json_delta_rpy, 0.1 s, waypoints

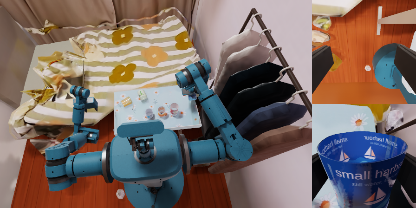R 538 -369 135, 43 -21 -88, -8 -98 20, 64. L 474 410 130, 4 -1 -100, 0 -100 1, 72. Camera -165 -43 1324, 47 -3 -88, -10 -99 -2

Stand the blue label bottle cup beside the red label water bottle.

{"right": {"position": {"x": -28.8, "y": 13.0, "z": 10.0}, "rotation": {"roll": -1.4, "pitch": -17.6, "yaw": 1.9}, "grip": 0.84}, "left": {"position": {"x": 0.0, "y": 0.0, "z": -0.1}}}
